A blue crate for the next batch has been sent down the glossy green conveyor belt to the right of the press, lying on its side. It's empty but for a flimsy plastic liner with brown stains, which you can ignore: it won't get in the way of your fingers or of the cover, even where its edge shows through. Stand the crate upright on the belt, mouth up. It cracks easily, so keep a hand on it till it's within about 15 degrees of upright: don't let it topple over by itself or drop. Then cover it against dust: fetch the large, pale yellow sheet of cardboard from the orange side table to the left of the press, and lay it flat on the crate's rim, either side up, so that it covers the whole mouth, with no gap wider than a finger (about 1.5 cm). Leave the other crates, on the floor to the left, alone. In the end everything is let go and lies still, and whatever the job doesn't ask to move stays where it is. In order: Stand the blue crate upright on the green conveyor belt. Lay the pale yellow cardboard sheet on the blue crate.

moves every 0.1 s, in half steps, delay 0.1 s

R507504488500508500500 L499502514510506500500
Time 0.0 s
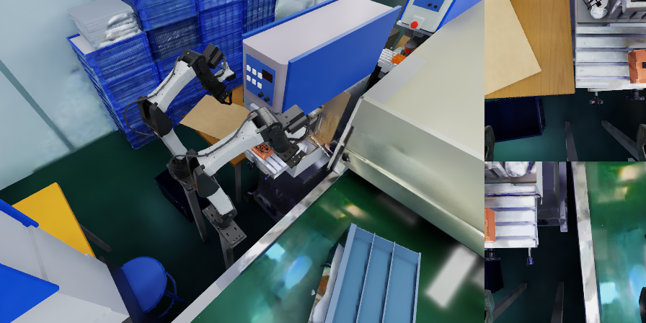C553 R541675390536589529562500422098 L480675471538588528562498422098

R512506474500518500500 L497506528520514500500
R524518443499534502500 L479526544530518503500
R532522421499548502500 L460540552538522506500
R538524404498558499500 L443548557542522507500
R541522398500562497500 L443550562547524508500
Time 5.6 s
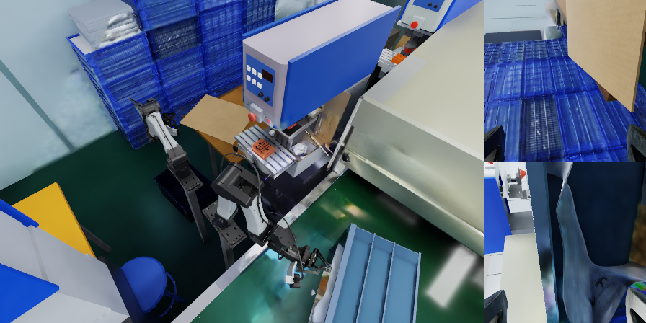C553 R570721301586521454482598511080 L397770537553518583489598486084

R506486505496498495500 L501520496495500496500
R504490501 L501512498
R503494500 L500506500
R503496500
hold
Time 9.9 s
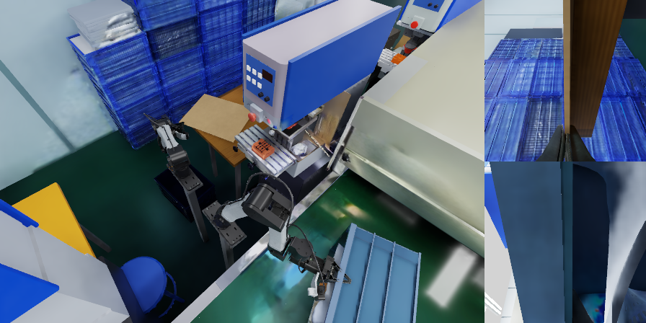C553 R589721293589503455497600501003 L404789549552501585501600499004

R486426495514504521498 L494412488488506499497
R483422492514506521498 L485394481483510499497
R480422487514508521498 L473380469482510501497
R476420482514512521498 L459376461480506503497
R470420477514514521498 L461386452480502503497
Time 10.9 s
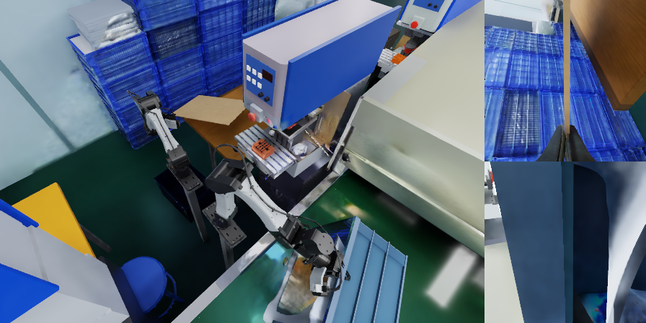C553 R582706292578546457459589522003 L398757534551524583506595469004

R435448476525524537498 L496406439474486508497
R430456479527522541498 L499408436473484509497
R432468481527522541498 L498410433472482511497
R437472480528520539498 L498412430470480513497
R447474477524516534498 L499414426469476517497
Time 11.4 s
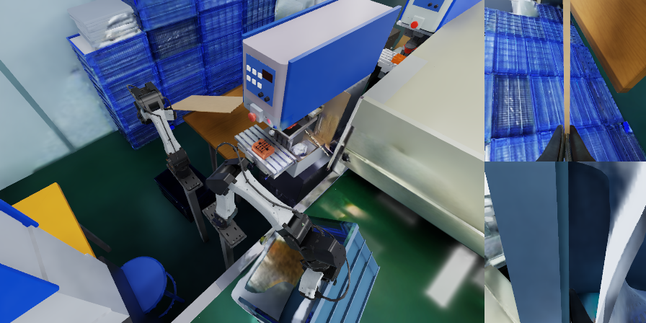C553 R570708289551578464438563547003 L397737525540538583505590456004

R454474475521514529498 L501414423470474520497
R463474469516512525498 L500414417470472523497
R468478466514512521498 L503416414471470525497
R484496458514510521498 L504414410470468530497
R492518458517508523498 L502410408472468534497
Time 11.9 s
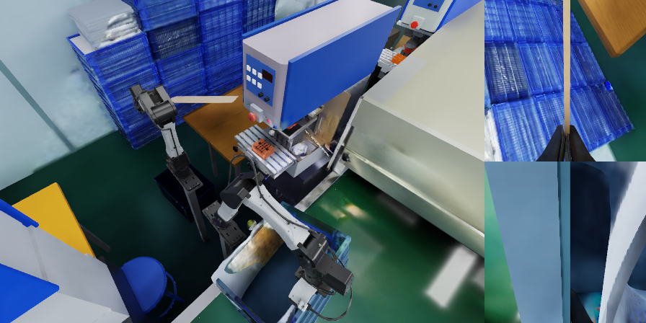C553 R560719286522596481430529565003 L395716513516555582501583445004

R505530461519504525498 L501402410475468536497
R514532465519502525498 L495394411478468541497
R513520477520500523498 L495394408482468544497
R509518482517498523498 L496396404482468544497
R505516486515498519498 L496402409486470542497
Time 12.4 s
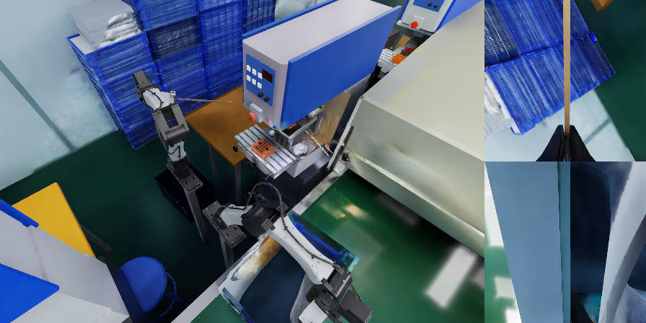C553 R566733276509599493430512570003 L395696498486565575494575434004

R503516490515498519498 L497404415490474540497
R502512491511498516498 L499418429493480535497
R502508491507498513498 L501426440497484530497
R495500496506498509498 L502440458500490523497
R495494496502498507498 L502448471505494516497
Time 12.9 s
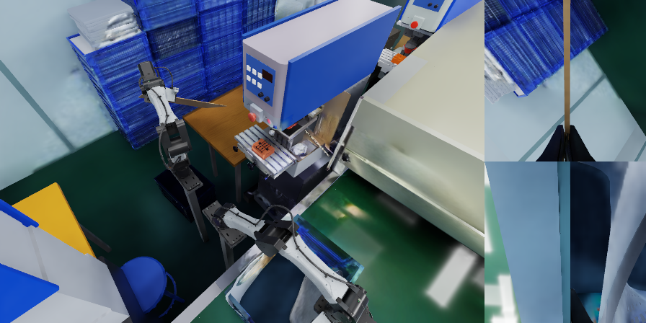C553 R570740271502600500429501571003 L396681486463564567488568428004

R492494501502498507498 L501458483507498513497
R492494501502498507498 L501464488510500510497
R490494503501498506498 L502466491511500509497
R489494504501498506498 L502466494511502509497
R486494505501498506498 L502466497512502507497
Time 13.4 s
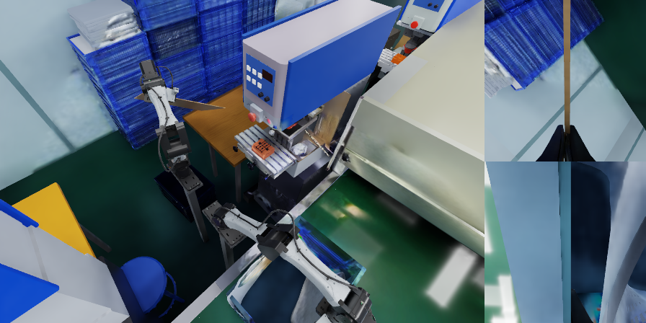C553 R571740270502600501429501571003 L396680484459565565488566426004

R486494505501498506498 L502466497512502507497
R486494505501498506498 L502468497511502506497
R488494506501498506498 L502476501508502506497
R488494506501498506498 L499484504505502504497
R488494506501498506498 L498494506
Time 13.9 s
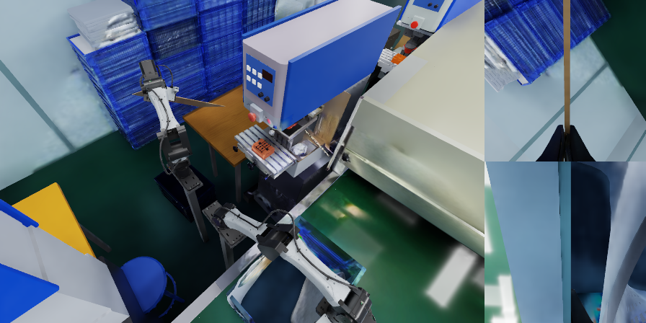C553 R571740270502600501429501571003 L397676483458561567486569429004

R486494505501498506498 L498496506
R488494506 L499496504
R489494504 L499498504
R489494504
R489494504
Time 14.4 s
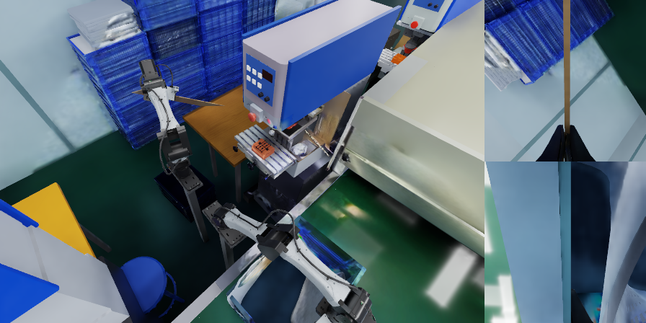C553 R571740270502600501429501571003 L397675483458560568485570430004

R489494504
R489496504
R489496504
R489496504
R489496504502498504540 L495502486495496504497
R490496503502498504540 L492502471488490509497
R503496500501500498540 L488492446481484518497
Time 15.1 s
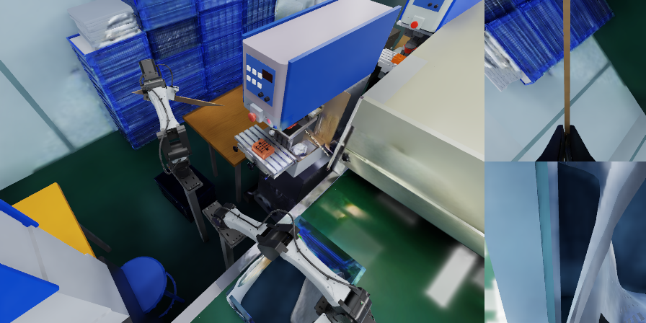C553 R568739272496600502429495570028 L396675483458560568485569429004

R527498488495502486539 L488484423473478525497
R531504486495504484532 L492476398464478533497
R534506486495504484513 L494474382458476538497
R531492486493504482500 L503494387449486537497
R527476488493504482500 L509514396440496535497
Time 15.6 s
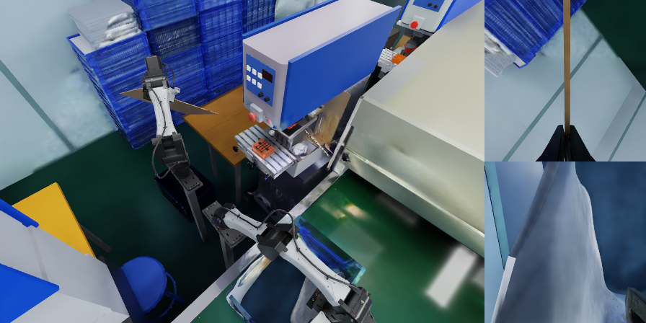C553 R566738273494600503428493569079 L398668473444558558479558421004

R527434481484504478500 L517546415435506526497
R532398471475506471500 L523564427431514518497
R509362479468508466500 L534582443432520506497
R486340489464510465500 L542592454432526496497
R454338505466512469500 L553598460435528486497
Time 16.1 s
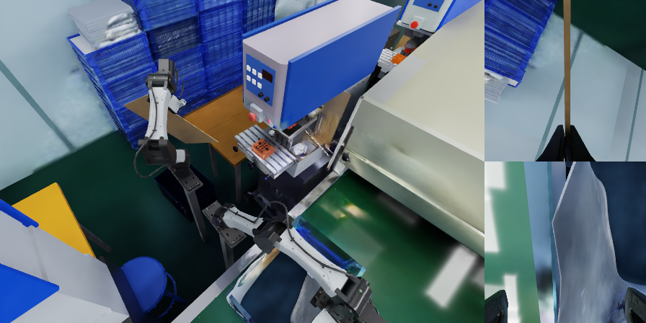C553 R567724272505600494429508570079 L405673464444568547463530412004

R437348507467514470500 L564608463434528477497
R428370508469516474500 L576612460436530469497
R422384510470516477500 L584612456436528461497
R423386512470516477495 L588606447438524455497
R423384512470514477495 L593600440441522452497
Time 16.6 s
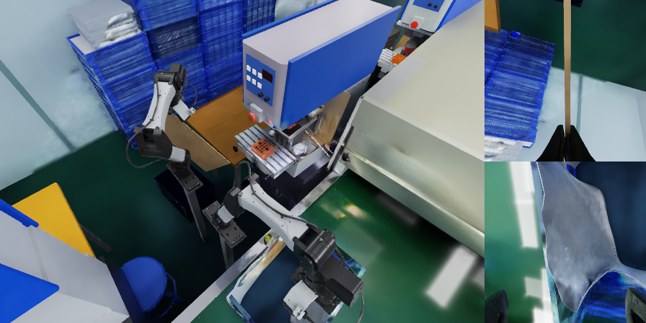C553 R550692279520595475438532572079 L419688464464587534447512416004

R422380510470514477495 L599594430440518449497
R418384515471514478500 L603588418440516447497
R416390521475512481500 L607578400438508445497
R417388522476510482500 L608568389437502444497
R429388517475508481500 L610554373431490445497
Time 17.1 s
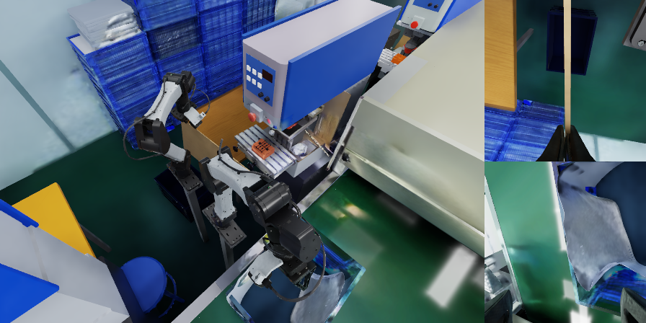C553 R531666286530585456452553570073 L438703459496599515439509421004

R440390509475508481500 L610542360428482445497
R462420501479504484500 L602524347426470451497
R479442491483502489500 L593508335426462456497
R498472486490498493500 L583488342431460462497
R510486480494496495500 L576478354433460466497
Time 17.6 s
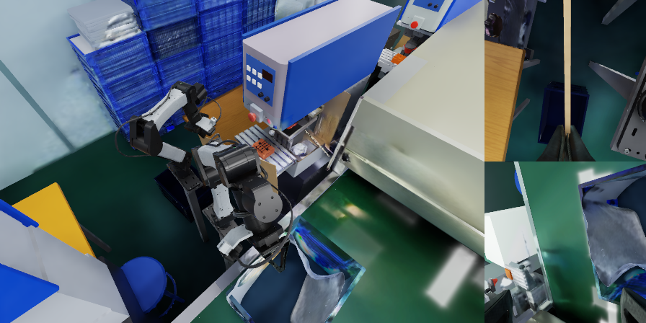C553 R517648290534574442463567564073 L459708440528596489445506416004

R516492479495496496500 L572472376439464471497
R517492478494496495500 L570470395445466473497
R518490476492498497500 L574468413452470474497
R518490476492498497500 L576466427457474474497
R517490475492498497500 L593464438463478472497
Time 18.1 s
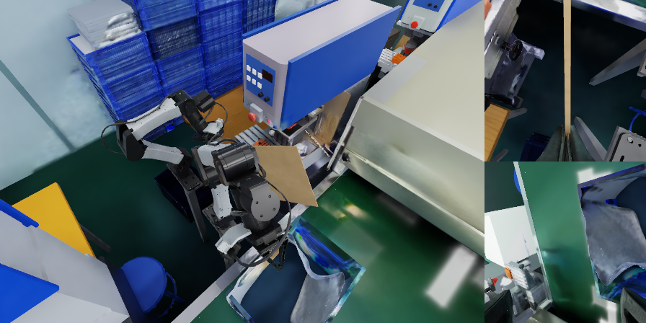C553 R517647290534575443463567565073 L474702422550583476456500410004

R514490475492498497500 L607462443469480469497
R511492483495498496500 L621466437477488465497
R507494490 L629470437488492460497
R504496498 L638482434500500457497
L644492434511504456497
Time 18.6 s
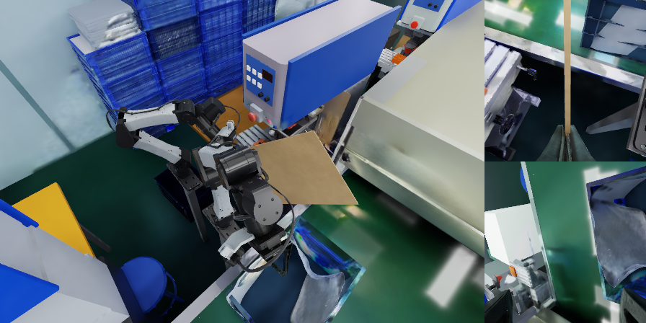C553 R519646287536572441463569562073 L494694406566566465454500411004

L645508435522508454497
L644516436530514450497
L637522446537516448497
L632522452543520444497
L623520458545522441497
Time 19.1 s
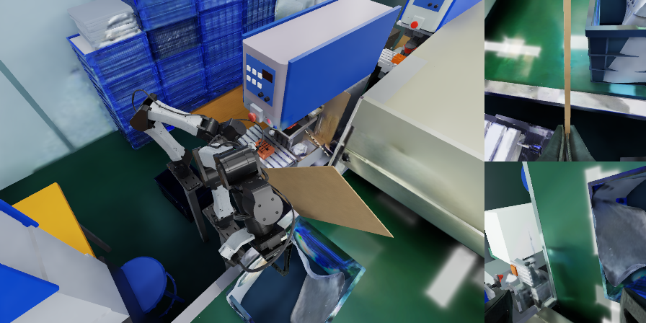C553 R519646287536572441463569562073 L519701390574557464444522420004

L612520462546524440497
L600516465546526440497
L590512465543528440497
L578504464542530439497
L569498462539532439497
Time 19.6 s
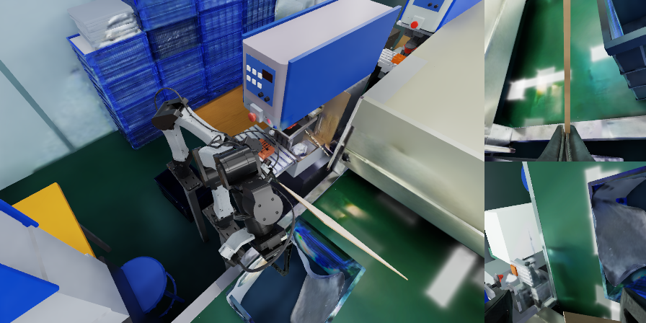C553 R519646287536572441463569562073 L539710381582545464443557441004

L556488457536534437497
L548482451533538437497
L534474446529542436497
L527468442527544435497
L515468441524544435497
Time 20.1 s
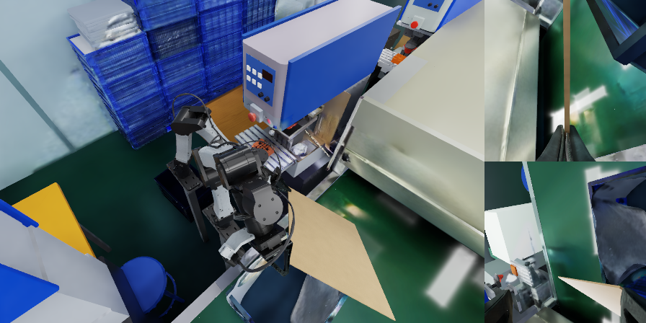C553 R519646287536572441463569562073 L550715374584529455454583467004

L506470439523546437497
L495478438522546439497
L487484437522546439497
L481496440521544446497
L477506445518540453497
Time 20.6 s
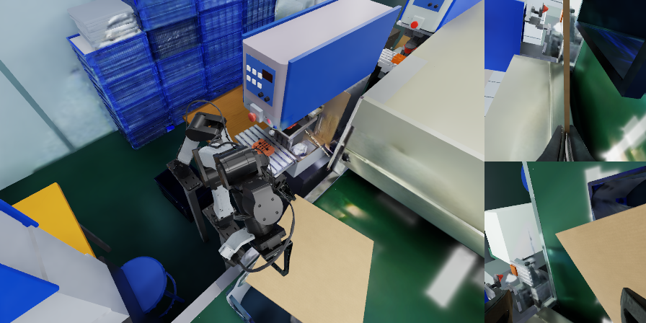C553 R519646287536572441463569562073 L552715364576510436478597489004

L477510455515534464497
L480512464512528471497
L484512475509520479497
L488514483505514486497
L490514490504508495497
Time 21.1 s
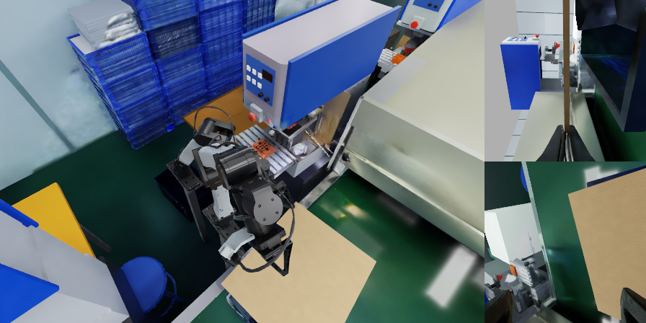C553 R519646287536572441463569562073 L550716357565502424497600499004

L492514494503506500497
L494512498
L494512498
L496514499
L496514499
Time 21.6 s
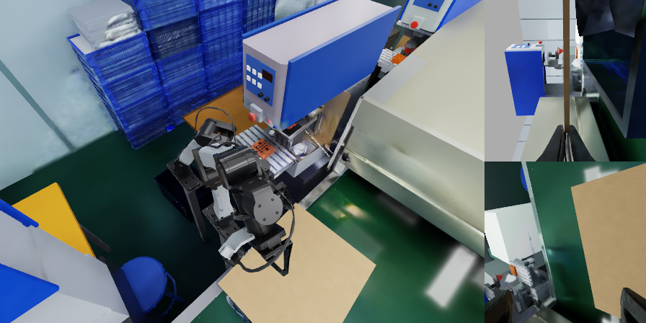C553 R519646287536572441463569562073 L549716356563500423500600500004

L497514500
L497514500
L497512500
L499508502
L499506502
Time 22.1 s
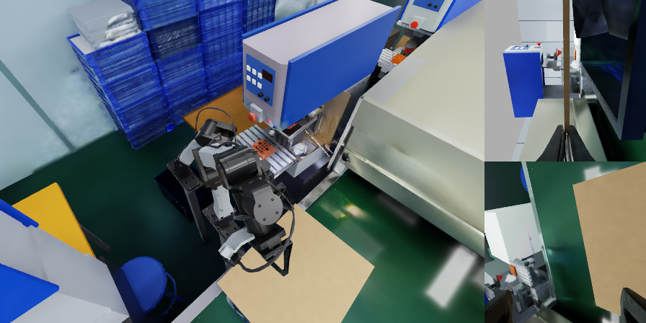C553 R519646287536572441463569562073 L549717355563501422499600501004

L499504502
L499504502
L499504502
L499504502
L499504502
L499504502
L499504502
L499504502
L499504502
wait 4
L500506497500502497497
L501510496498504496497
L505526496498504496497
L508534496498504493497
L510532497498502493497
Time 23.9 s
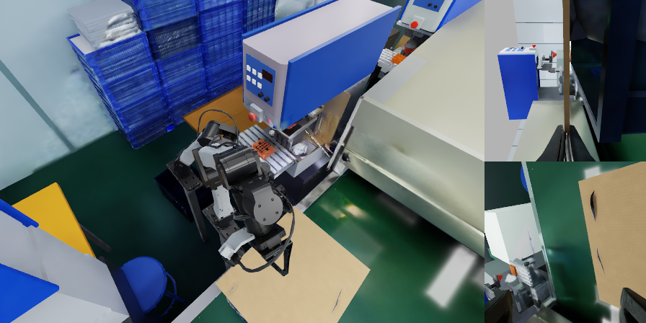C553 R519646287536572441463569562073 L548723355561503421496600502004

L512522497497502490497
L508518499498500496497
L508516499
L507512500500500500540
L507510500502500501540
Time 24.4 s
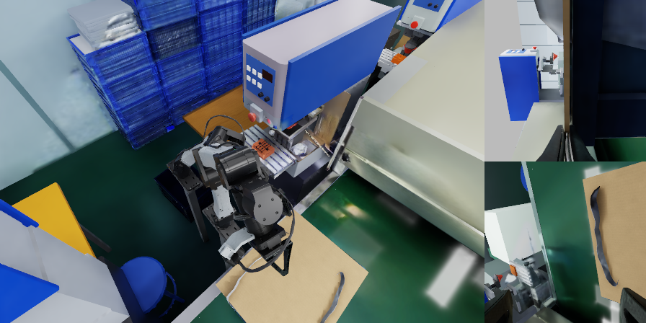C553 R519646287536572441463569562073 L548728355561501421499600500009

L507504500502500501540
L509500502500500500533
L509500502500500500527
L509500502500500500511
L509502502
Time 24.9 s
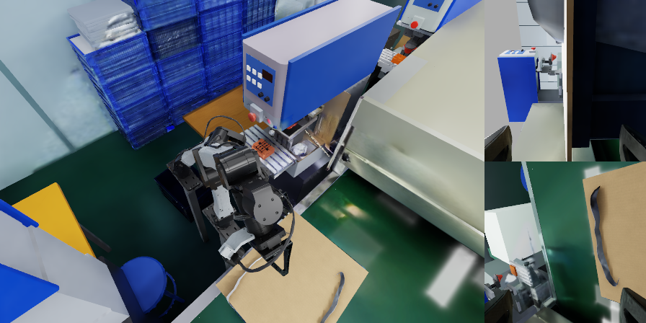C553 R519646287536572441463569562073 L548729354560501420499600500074

L506504502
L503506502
L494506511502500501515
L485506519502500501515
L472500534502500501508
